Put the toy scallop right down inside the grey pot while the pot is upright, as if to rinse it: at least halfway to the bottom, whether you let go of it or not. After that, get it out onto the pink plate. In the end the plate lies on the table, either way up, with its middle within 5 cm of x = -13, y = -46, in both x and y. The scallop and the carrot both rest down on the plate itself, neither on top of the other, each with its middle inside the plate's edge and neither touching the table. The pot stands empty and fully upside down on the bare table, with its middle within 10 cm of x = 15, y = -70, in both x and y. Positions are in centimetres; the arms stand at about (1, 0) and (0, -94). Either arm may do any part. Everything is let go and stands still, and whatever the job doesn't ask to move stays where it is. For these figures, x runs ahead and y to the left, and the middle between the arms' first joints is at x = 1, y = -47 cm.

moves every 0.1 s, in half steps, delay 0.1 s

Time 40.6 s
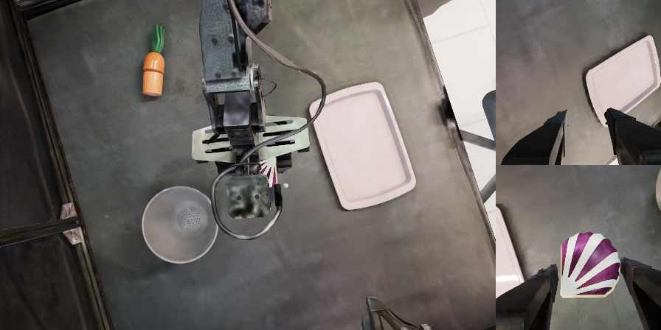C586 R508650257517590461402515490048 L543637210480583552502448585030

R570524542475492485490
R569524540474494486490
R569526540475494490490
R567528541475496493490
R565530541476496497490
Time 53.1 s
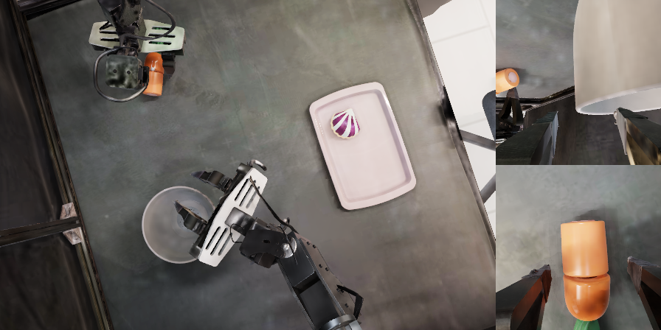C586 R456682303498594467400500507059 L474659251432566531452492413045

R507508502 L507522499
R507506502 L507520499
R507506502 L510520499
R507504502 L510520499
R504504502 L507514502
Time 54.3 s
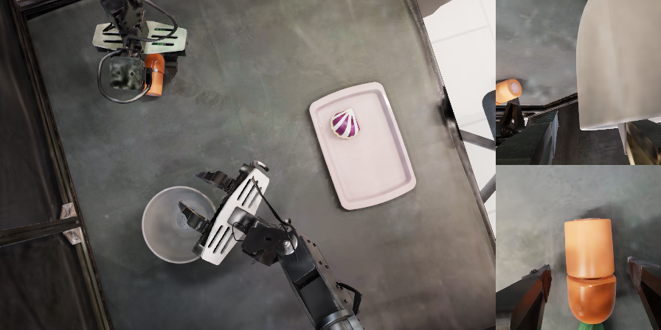C586 R457683304498595468400501507059 L475662251433567531451490413045

R500498500500500500460 L500500500501500501460
R499500499500502500460 L500500500501500501469
R499500499500500500467 L500500500500502500489
R500500500500500500467 L500498500500500500493
R500498500500500500468 L500500500501500499493
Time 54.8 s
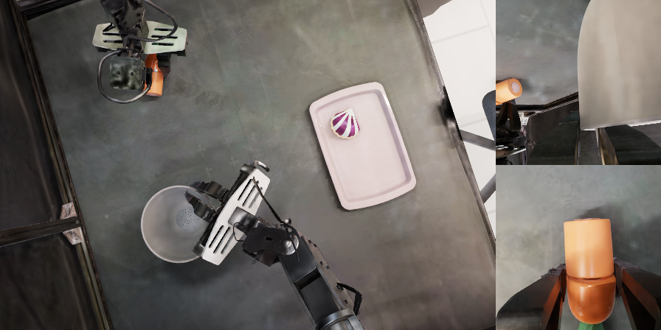C586 R457683304498595468400501507033 L475662251433567531451490414009

L499500499501500499493
hold
hold
hold
hold
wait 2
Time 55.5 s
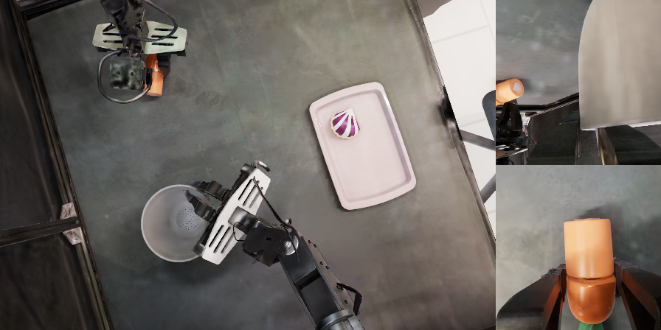C586 R457683304498595468400501507033 L475662252433567532450491414009

L498468504494504503493
L495438507488510505493
L492430510491508508493
L489428521490514512493
L488436525479522516493
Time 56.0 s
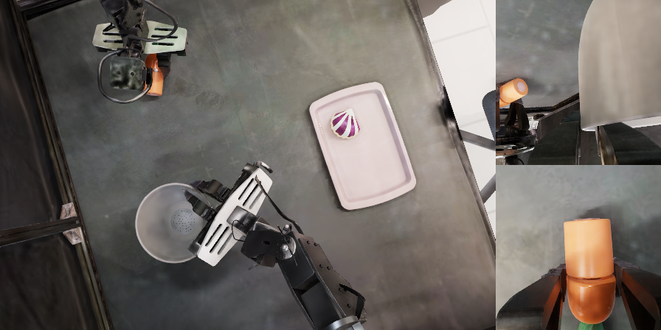C586 R457683304499595468400501507033 L476657252434569530445483418008

L486446529475528520493
L486452532475528520493
R513472499 L487466531478526520493
R527446503500502500490 L490478531479522519493
R534434504 L493484528481520518493
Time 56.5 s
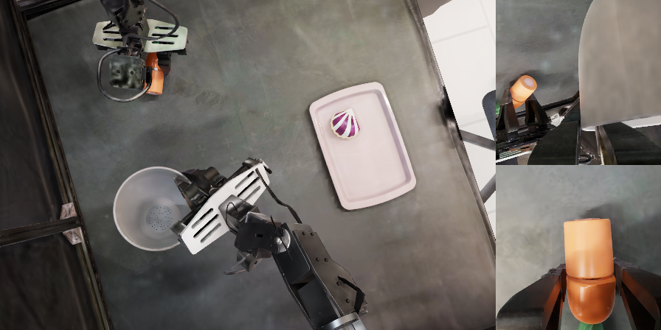C586 R458681304498595469400501508033 L473650257433567531433462436008

R548448502501502499490 L493490531478522523493
R561464499503504497490 L490492534475526529493
R572476496504502499490 L490496536472528531493
R577484498506502500490 L488496538472528531493
R576488501 L488496538472528531493
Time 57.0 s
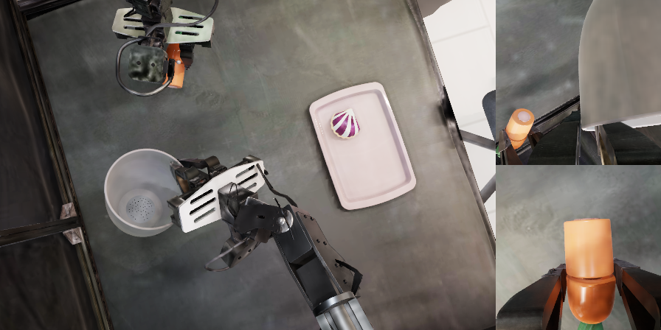C586 R471671304499596471401503513033 L472652261428562531431442457008

R576490504504500502490 L486496538470528533493
R576490504504500502490 L487494539470530533493
R578492505504502502490 L490494539470530533493
R578490502 L488492541472528534493
R577488498498500504490 L490492542472528534493
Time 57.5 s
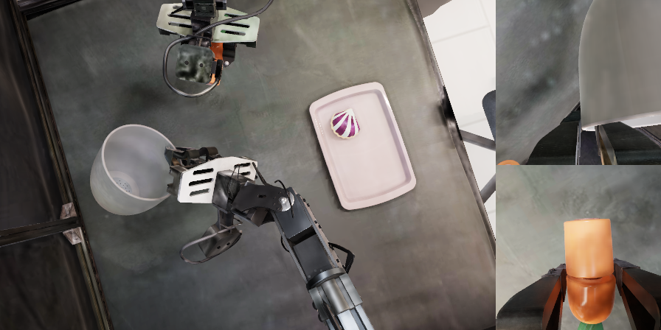C586 R488669305497597474401502517033 L469654267424555534438423486008

R575486491 L490492542470528535493
R577484484497500506490 L488490541471528537493
R576486477497500506490 L490490539471528537493
R578490472497500506490 L490492539471528537493
R574492465 L490490542471528537493
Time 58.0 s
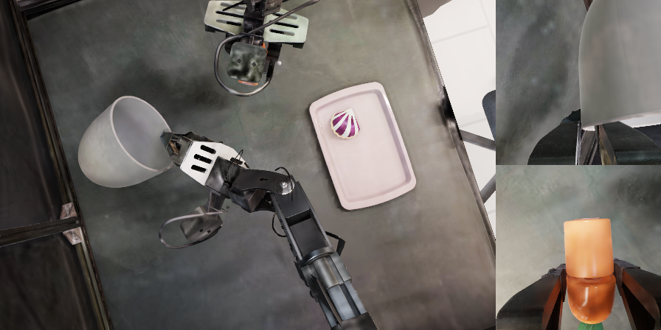C586 R505666304493596473402499520033 L467658273420546539456412516008

R573494461500500506490 L488488543471528537493
R569494454500502506490 L487488542474526537493
R569496451500504506490 L485488540474524537493
R563498445 L483488537473524538493
R562498441500502503490 L483484537474524540493
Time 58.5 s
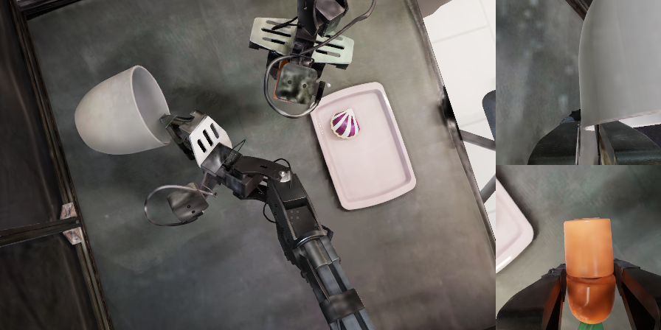C586 R520666296489596474403495523033 L466661280420538546482411542008

R560500438500504503490 L481486536474524540493
R558500436500506503490 L479484536474524540493
R558500436497506503490 L477486534475524541493
R560498435 L476484536477524540494
R558498436496504501490 L476484536478522541494
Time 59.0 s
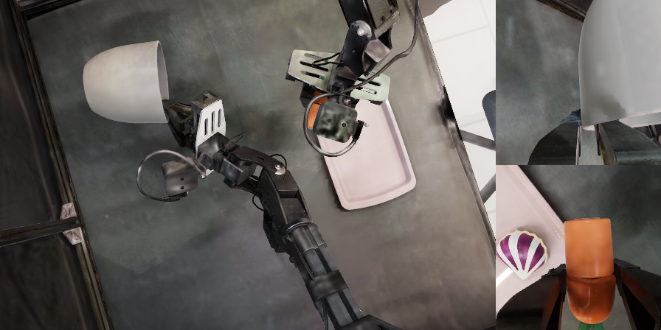C586 R531667285486596475404493527033 L464664286422531554509420559008

R558498436497506500490 L477482537478522541494
R561496436496508498490 L480482537478522541494
R560496438493508498490 L480480537480522543494
R561496436492506497490 L479482536480522543494
R561498436492506497490 L477480537482522543494
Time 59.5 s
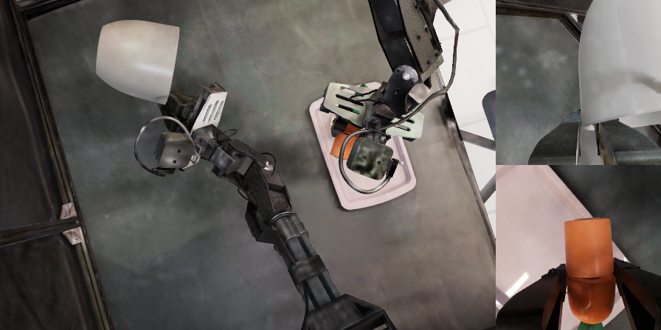C586 R545669271485595475406494533033 L461667294427523564542441569007

R554510440492506497490 L477478537482520543494
R548524446492506497490 L480478537484520545494
R533530462493504498490 L478474539484520545494
R519528477 L481476539485522546494
R511524485 L480478537485520546494
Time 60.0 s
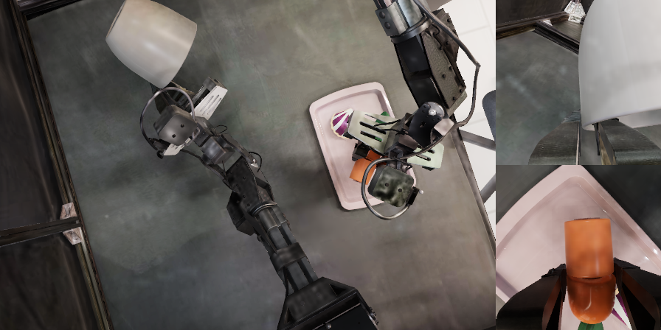C586 R554675262484595473408496538033 L459671300434516573567469568007

R508526488 L479478536488520546494
R505528490 L481484536491518541494
R502530493 L483490532493514536495
R499520496 L486494521499508525495
R500508497 L488490514505504517495
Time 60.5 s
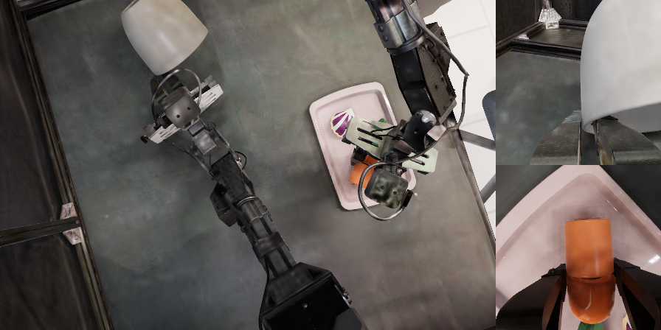C586 R555682260485595471408497538033 L456675306441512580580494560006

L494498508505504512495
L494498505504502507495
L496504504
L497510503
L497512503
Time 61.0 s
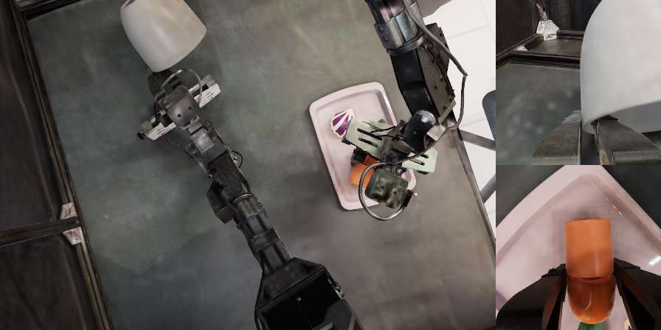C586 R556683260485594471407497538033 L455675308442506581581498558006

L499518501
L499526499
L501522501
L501522499
L501520499
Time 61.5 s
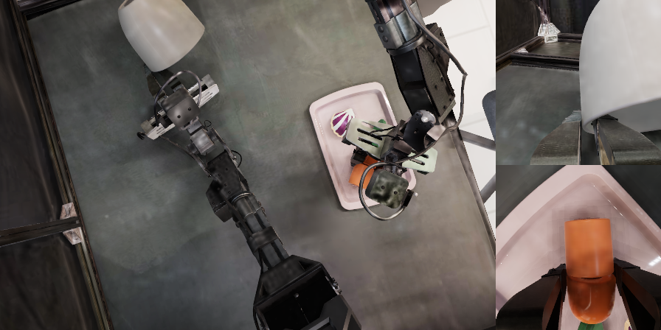C586 R556683260485594470407497537033 L454676308442504581581498558006

L501522499
L501520499
L501520499
L503520500
L504518502
L504520499
L501520499
L501520499
L501520499
L501520499
R497498500500500500528 L501520499
R497498500500500500528 L501520499
R500496500500500500523 L501520499
R499492499500500500506 L501520499
R500448503 L504520499
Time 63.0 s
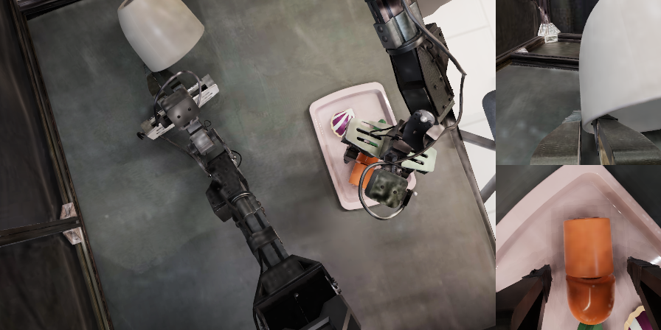C586 R555683260485594470407497537059 L454676308442504581581497558006

R500404506 L504516502
R487368512500502497500 L504518502
R474360521500504494500 L501520499
R459384529502504496500 L501520499
R445416534504506496500 L501520499
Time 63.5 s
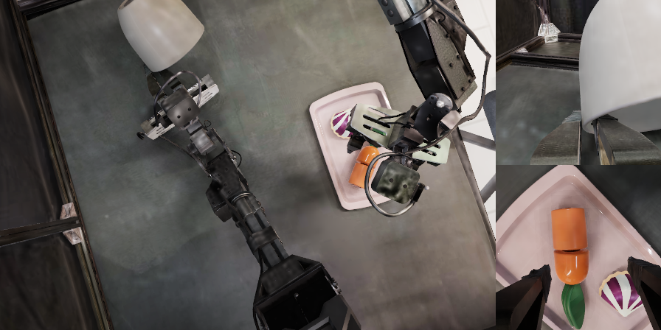C586 R552666264484595474408495538059 L454676308442504581581497558006

R439438537506506497500 L501520499
R437444538506508497500 L501518499
R437446541506508497500 L501518499
R439446540504506496500 L501520499
R437448541504506496500 L501520499
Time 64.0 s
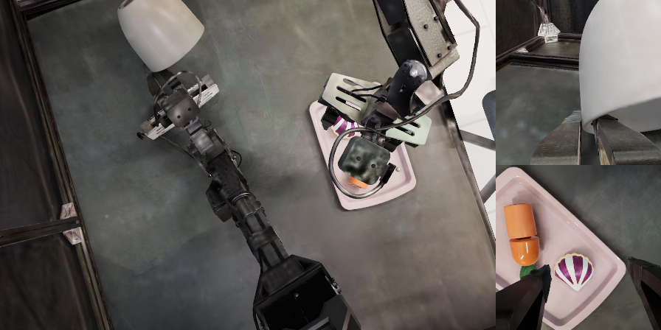C586 R541656271484596479410495543059 L454676308442504581581497558006

R437452541504506496500 L501520499
R437456544504506496500 L504520499
R437460544504506496500 L504520499
R436464545506504495500 L504518499
R436468545504502496500 L504518502
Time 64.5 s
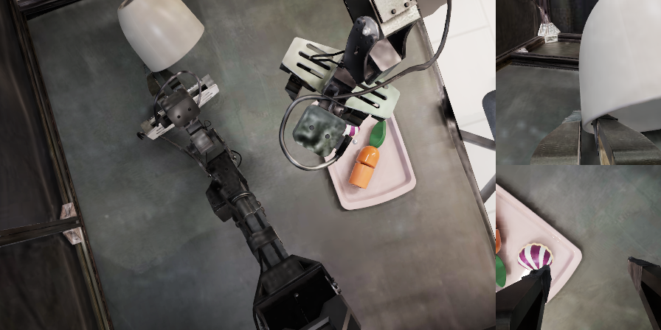C586 R526646281486598484412496547059 L454676308442504581581497558006

R434472546506502497500 L504518502
R434476546506502497500 L501518499
R435480548506500497500 L501520499
R435482548506500497500 L501518499
R435488548507500499500 L501518499
